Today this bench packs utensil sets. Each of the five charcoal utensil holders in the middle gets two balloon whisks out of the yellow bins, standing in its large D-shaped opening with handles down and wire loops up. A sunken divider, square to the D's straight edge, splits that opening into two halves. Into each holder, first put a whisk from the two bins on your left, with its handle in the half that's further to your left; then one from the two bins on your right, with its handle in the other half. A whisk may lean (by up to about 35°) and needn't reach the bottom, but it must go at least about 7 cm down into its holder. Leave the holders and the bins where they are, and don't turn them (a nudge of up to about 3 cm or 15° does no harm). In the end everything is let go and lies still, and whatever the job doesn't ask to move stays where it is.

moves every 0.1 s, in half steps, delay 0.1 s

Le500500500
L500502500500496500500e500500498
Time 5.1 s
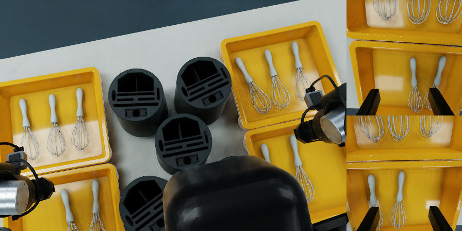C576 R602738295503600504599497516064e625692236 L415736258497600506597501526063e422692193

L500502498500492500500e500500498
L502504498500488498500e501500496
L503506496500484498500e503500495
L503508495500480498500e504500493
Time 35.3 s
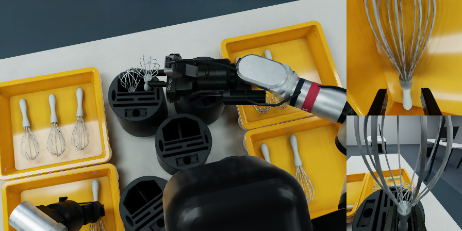C576 R490709327404525508508500600014e603673287 L447766247525596513404526492042e404665195

R500526502 L502516502500500500495
R499526504 L500516502500500500495
R499520504500500500514 L500514502500500500487
R499512504500500500506 L501510504500500500489
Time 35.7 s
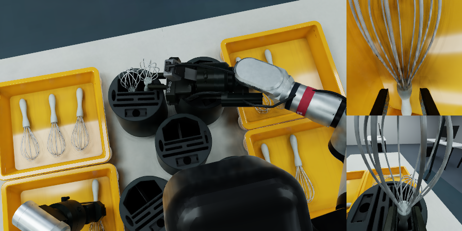C576 R489714326404525508508500600016e601677285 L448769246525596513404526492033e405668195

R499506504 L501506504500500500488
R500506502 L499504504500500500492
R502504502500502500540 L498504502500500502476
R501500504500502500540 L500502502500500500479
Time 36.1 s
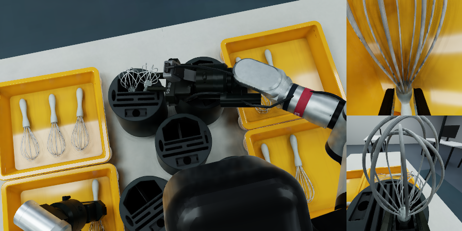C576 R489715326404525508508501600034e600678285 L448770247525596513404526492013e405669195

R501498504500502500529 L500500500500500500488
R502498502500500500510 L498500500500500500487
L498500500500500500488
hold
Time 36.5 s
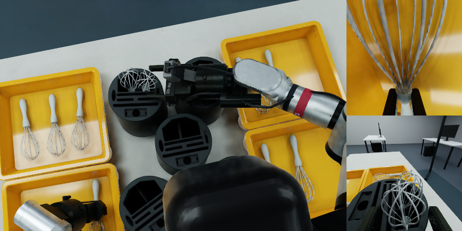C576 R489715326404525508508501600063e600678285 L448770247525596513404526492013e405669195

hold
hold
R504488503 L498490502
R508478502 L498478502
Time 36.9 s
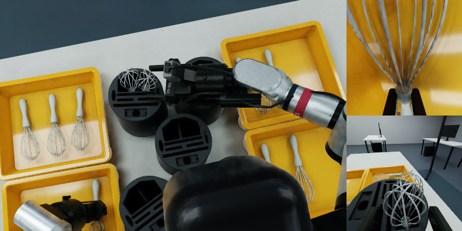C576 R489715327404525508508501600063e601677285 L448770247525596513404526492013e405668195

R506472499 L500470500
R507474497 L500470498
R507474495 L500472498
R507474495 L500472500
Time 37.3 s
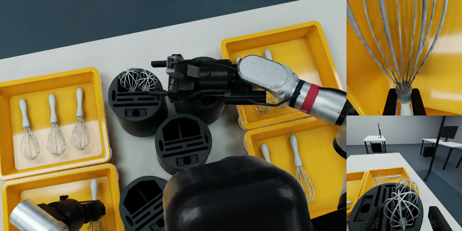C576 R491709327404525508509500600063e604674286 L448764247525596513404526492013e403664195

R507474495 L500472500
R507474497 L500472500
R505486497 L498484498
R500496498 L498494498
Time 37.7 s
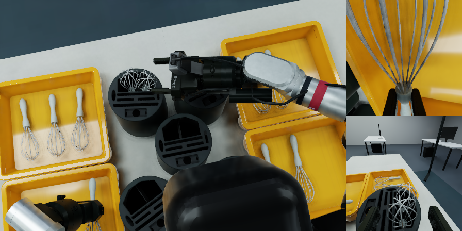C576 R493704327404525508509500600063e606670287 L448759247525596513404526492013e402659196

hold
hold
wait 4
R510500500509496498500e506494499
R538500504531486488500e521478498
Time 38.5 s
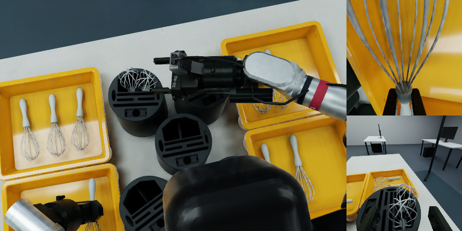C576 R493704327404526508507498600063e608668287 L448759247525596513404526492013e402658196

R575502512555474473500e539456498
R612506520574462460500e550438494
R645508529582454450500e558424488
R673512534580452441500e559418480
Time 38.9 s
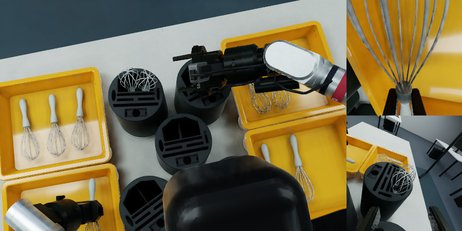C576 R512706329411546501480458588063e615660286 L448759247525596513404526492013e402658196

R684506537572454438500e555420473
R677498535557460441500e545430471
R645490529539470451500e532446474
R592488519523484470500e518466483
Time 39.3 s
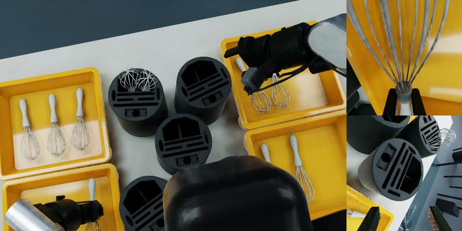C576 R548708335438578505433444549063e625645281 L448759247525596513404526492013e402658196

R535492509509494488500e508486493
R506498499
hold
hold
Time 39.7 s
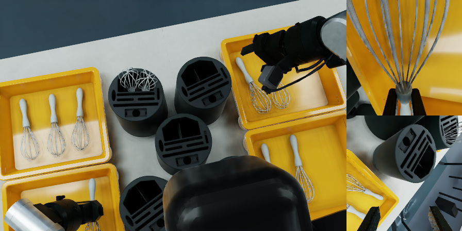C576 R556707337446583508426448541063e626642279 L448759247525596513404526492013e402658196

hold
R501512504503496496500e495506503
R507550514509488488500e485520515
R517598524513476476500e465538529
R525634526516462464500e449552540
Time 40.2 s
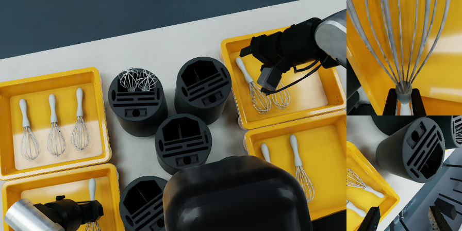C576 R558717340453588508417453530063e622646282 L448759247525596513404526492013e402658196

R528648524518450455500e433558545
R530646521517442448500e423556543
R532628521517440448500e421550536
R530600521514442452500e427542527
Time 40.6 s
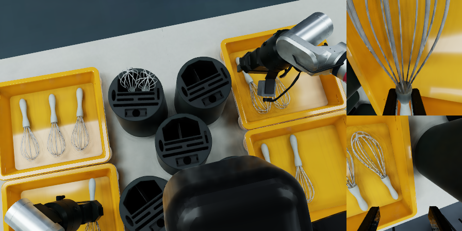C576 R565747344484598508402485486063e609656290 L448759247525596513404526492013e402658196

R525568519512452462500e439530518
R514536513507472477500e463516511
R507512508502490490500e483506505
R503500505
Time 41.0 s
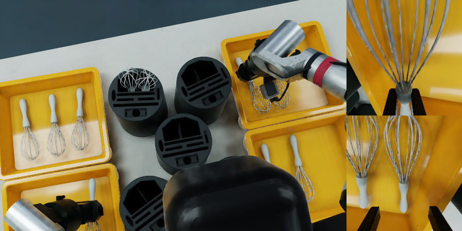C576 R568757347500599511407504464063e600661293 L448759247525596513404526492013e402658196

hold
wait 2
L504498503e500500502
L510492510501504496490e498498512
L520480523503510495490e495492523
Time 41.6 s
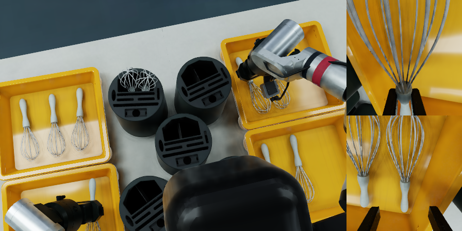C576 R569756347500599512407505463063e600661293 L448758247526596513404527492013e402658197

L526470534504514493490e493486535
L533460540504518489490e491480543
L531450545507518487490e492470547
L530442549507518487490e494464548
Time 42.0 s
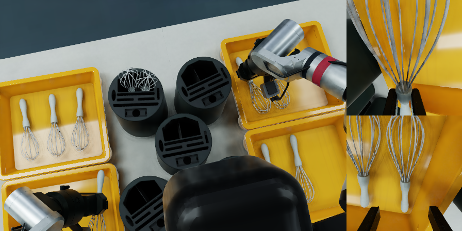C576 R569756347500599512407505463063e600661293 L454751253534593511406534503013e400654204

L528434551506518489490e496458546
L526428550508516489490e497452542
L522424550510514490490e499448533
L518422549512512490490e503446525
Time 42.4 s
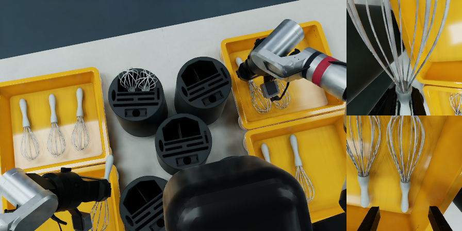C576 R569756347500599512407505463063e600661293 L461737263544589511411542515013e399645212

L516420548512508490490e505446515
L513420546512504492490e505450507
L509426543514502493490e506454501
L509434537514502493490e505462495
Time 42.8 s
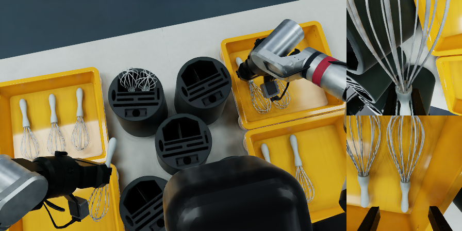C576 R569756347500599512407505463063e600661293 L464719273552584516415548524013e400634215

L506444530512500492490e504470493
L504458521509498494490e504478493
L501476513e503488496
L501490506e500496500
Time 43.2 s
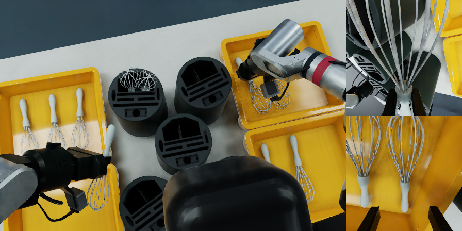C576 R569756347500599512407505463063e600661293 L465710277555580522417549526013e401629214

hold
hold
hold
hold
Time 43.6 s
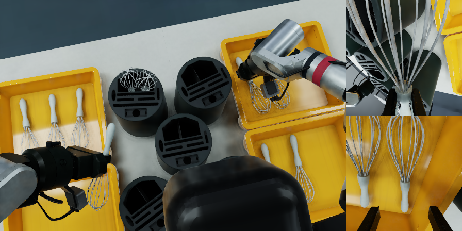C576 R569756347500599512407505463063e600661293 L465710278555580522417550526013e401629214

L504498503e500502502
L514496513501496494490e499508506
L531492527503490484490e498518512
L543488540505486478490e496526518
L553484548504482472490e497534524
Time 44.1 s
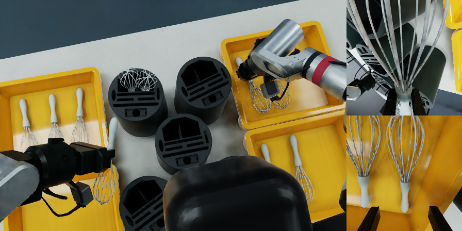C576 R569756347500599512407505463063e600661293 L471708283561575527420556522013e401632217

L563478558503476466490e498542528
L570470566502472460490e501550533
L575462571501470455490e504556538
L574456577498468451490e508560540
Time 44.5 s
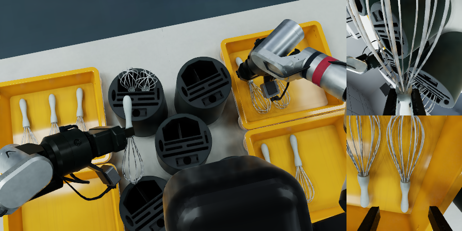C576 R569756347500599512407505463063e600661293 L483703295571558540434574510013e401640222

L571450578497466444490e513566544
L567446580492464439490e519568545
L561446578489464436490e527570547
L551448576485462436490e533570546
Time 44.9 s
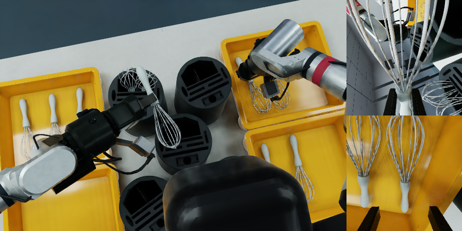C576 R569756347500599512407505463063e600661293 L497692312576528559471595492013e404654231

L544450573483464433490e540572545
L537456569480464430490e548572545
L530464563478464430490e554570542
L525476556474464429490e561568541
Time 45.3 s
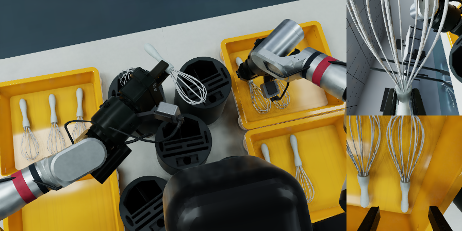C576 R569756347500599512407505463063e600661293 L504682328563501578525594478013e413669240

L520488549474466431490e566564536
L520500539473468433490e569558533
L518510530472468437490e571552529
L518518520472470441490e573548524
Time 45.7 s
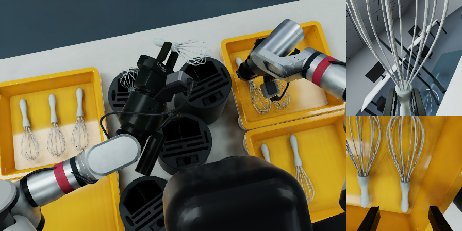C576 R569756347500599512407505463063e600661293 L508681339535493593578558476013e428682248

L518526512473472443490e572542519
L520530502474474448490e570536515
L524534495473476453490e569532512
L525532489476478458490e565526510
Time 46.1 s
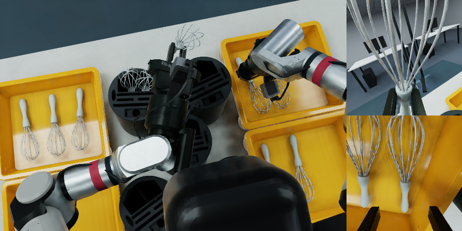C576 R569756347500599512407505463063e600661293 L511688340514503599597519486013e442690251

L523530487479478463490e560520507
L522528482482482470490e554516505
L520524482483486474490e544512503
L518520483486488481490e536508502
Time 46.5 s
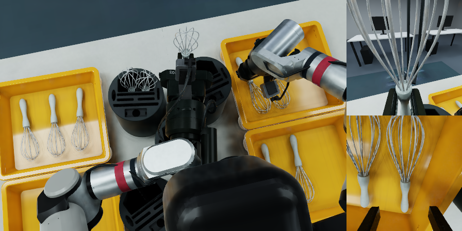C576 R569756347500599512407505463063e600661293 L515694336502516599600494499013e453694253

L513512486491490486490e528506502
L510506492496494491490e516504501
L505502497e506502499
hold
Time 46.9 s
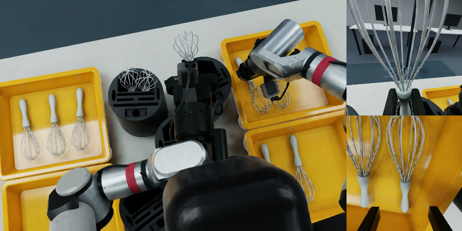C576 R569756347500599512407505463063e599661293 L517696334499520598599488504013e457695253

hold
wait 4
R500510498500500500473 L500510500
R501518496500498500473 L500522500
R501522494500498500485 L502530498
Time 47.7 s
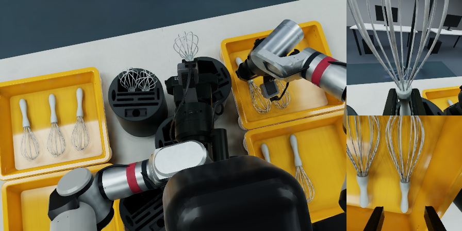C576 R568757347500599512407505463045e599662293 L517697335498520598599487504013e458695253

R503522496 L504530499
R503524496 L504528499
R502524498 L504528499
R502524498 L505530497
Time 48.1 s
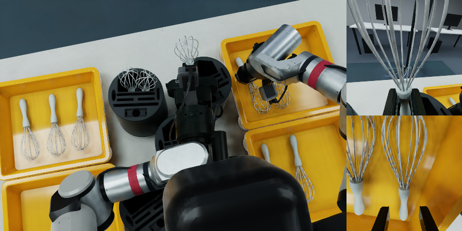C576 R569762347500599512407505463037e597665293 L517703335498520598599487504013e458697251

R502522500 L505530497e500498502
R502522500 L504530499e499496504
R500522500 L502524502
R500522500 L502518500500502502514
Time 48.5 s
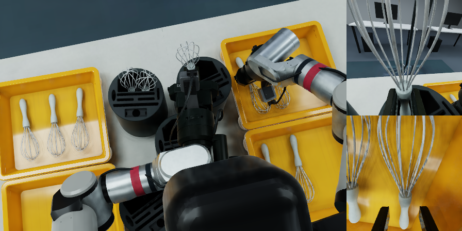C576 R569767347500599512407505462037e595668292 L518709334498520598599487504013e458697251

R500522500 L502512498500502502507
R500518500500500500490 L500510500
R498514500500500500490 L500510500
R500510500500500500488 L500508498
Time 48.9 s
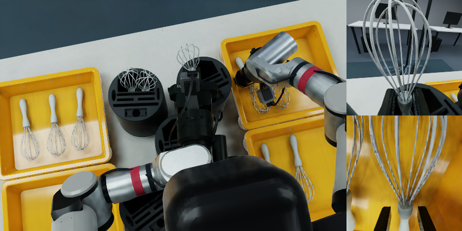C576 R569770347501599512408505462030e593670292 L518710335499520598599488504020e459697251

R500508500500500500493 L502506498
R500504502502502500476 L502504498500500500540
R498502502502502502479 L502504498500500500540
R498500500500500502486 L500504498500500500529
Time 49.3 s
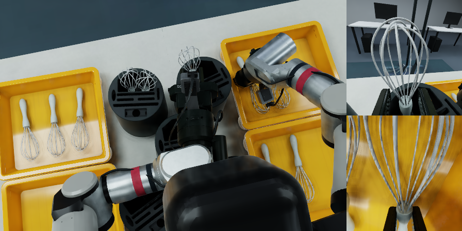C576 R569771347501599512407506463014e592671292 L519711334499520598599488504052e459697251

R498500500500500500486 L500504500498500500511
R498500500500500500486 Le497494505
hold
hold
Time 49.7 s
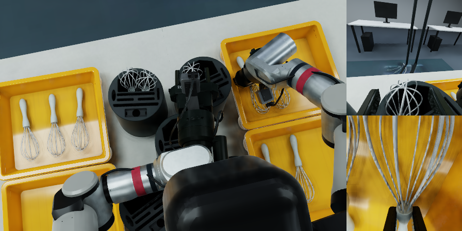C576 R569771347501599512407505463014e592671292 L519711334499521598599488504062e459697251

hold
R498490498 L496490497
R498478498 L497478493
R502470502 L502470492
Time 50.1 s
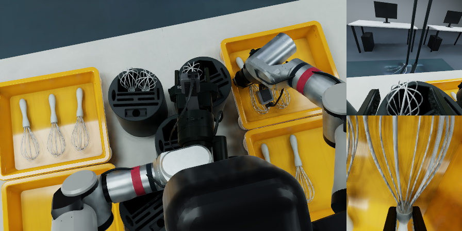C576 R568770347501599512407505463014e593670292 L519710334499521598599488504062e458697251

R504470503 L502470492
R502470502 L500472492
R502470502 L499472494
R502470500 L499472494
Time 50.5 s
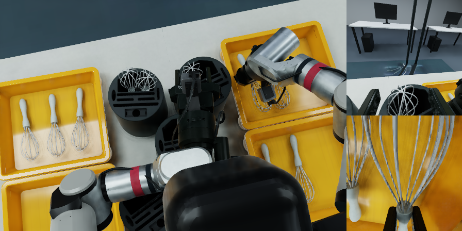C576 R568764347501599512407505463014e596666293 L519704332499521598599488504062e458696252

R502470500 L500470492
R502482502 L501482496
R502494502 L500494500e496492509
Le496492507
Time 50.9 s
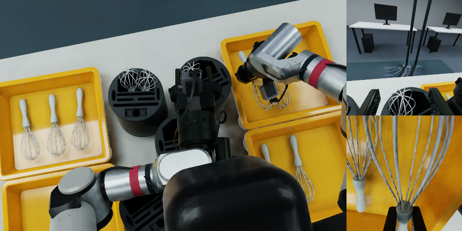C576 R569760347501599512407505462014e598663293 L519700331499521598599488504062e458695253

hold
hold
hold
L499496504504502503500e496498501
L498486512508506510500e489494504
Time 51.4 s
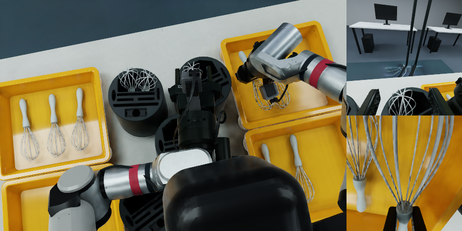C576 R569760347501599512407505462014e599663293 L519700331499520598599488503062e456693254

L493472523516510520500e478488508
L491460533524516530500e465480511
L488450536529520539500e454472513
L488442538532522550500e448464514
